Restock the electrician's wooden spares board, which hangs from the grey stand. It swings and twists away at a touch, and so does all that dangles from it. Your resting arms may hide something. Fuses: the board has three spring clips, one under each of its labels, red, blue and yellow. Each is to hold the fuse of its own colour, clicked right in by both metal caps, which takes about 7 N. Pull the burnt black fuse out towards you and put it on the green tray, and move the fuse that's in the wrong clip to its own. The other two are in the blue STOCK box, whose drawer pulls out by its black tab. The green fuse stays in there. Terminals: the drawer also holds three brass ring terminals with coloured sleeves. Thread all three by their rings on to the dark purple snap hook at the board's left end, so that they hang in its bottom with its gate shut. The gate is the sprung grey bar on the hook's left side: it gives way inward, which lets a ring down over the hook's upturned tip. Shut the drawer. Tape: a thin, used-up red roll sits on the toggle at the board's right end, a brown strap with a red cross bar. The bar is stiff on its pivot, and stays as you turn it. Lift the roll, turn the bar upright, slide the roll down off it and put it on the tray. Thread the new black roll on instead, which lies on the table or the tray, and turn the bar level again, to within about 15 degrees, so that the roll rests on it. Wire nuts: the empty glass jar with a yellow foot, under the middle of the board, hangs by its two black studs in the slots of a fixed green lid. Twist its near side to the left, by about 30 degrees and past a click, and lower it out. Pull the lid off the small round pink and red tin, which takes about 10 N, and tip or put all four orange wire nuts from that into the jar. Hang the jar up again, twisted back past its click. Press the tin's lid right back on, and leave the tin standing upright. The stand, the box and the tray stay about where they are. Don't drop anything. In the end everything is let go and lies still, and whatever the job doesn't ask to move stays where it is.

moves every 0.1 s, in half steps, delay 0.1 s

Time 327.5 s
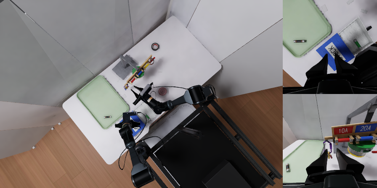C581 R483774304424524561563503578025 L476793247498598522600501509020

R497520482501492493500
R499520480501492493500
R497520482501492493500
R497520482501492493500
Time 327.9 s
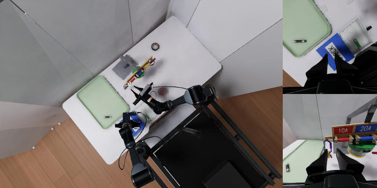C581 R483774304424524561563502578025 L476793247498598522600501509020

R523506489504486498540 L500500500500500500480
R549492495506480505540 L500500500500500500480
R565478501506476511535 L500500500500500500494
R551476499504480511516
